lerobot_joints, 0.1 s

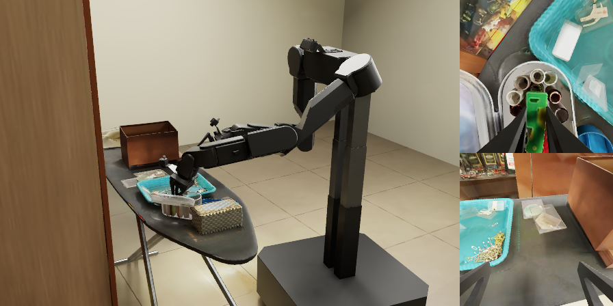R joints 3 5 -2 -104 -6 -1 32, 449 -239 107, 93 -2 -36, -3 -100 -2, 99. L joints 58 -4 -27 25 19 -34 -55, 655 100 73, 30 -28 -91, -68 -74 0, 21. Camera 1033 1686 823, -32 -88 -34, -94 34 0
{"right_j1.pos": 3.3, "right_j2.pos": 4.6, "right_j3.pos": -2.2, "right_j4.pos": -104.1, "right_j5.pos": -5.6, "right_j6.pos": -0.9, "right_j7.pos": 31.8, "right_grip.pos": 99, "left_j1.pos": 58.3, "left_j2.pos": -3.6, "left_j3.pos": -27.1, "left_j4.pos": 25.4, "left_j5.pos": 19.1, "left_j6.pos": -33.9, "left_j7.pos": -54.8, "left_grip.pos": 21}

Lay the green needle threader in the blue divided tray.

{"right_j1.pos": 3.3, "right_j2.pos": 4.6, "right_j3.pos": -2.2, "right_j4.pos": -104.1, "right_j5.pos": -5.6, "right_j6.pos": -0.9, "right_j7.pos": 31.8, "right_grip.pos": 99, "left_j1.pos": 57.1, "left_j2.pos": -4.5, "left_j3.pos": -26.0, "left_j4.pos": 30.7, "left_j5.pos": 20.5, "left_j6.pos": -33.4, "left_j7.pos": -58.4, "left_grip.pos": 17}
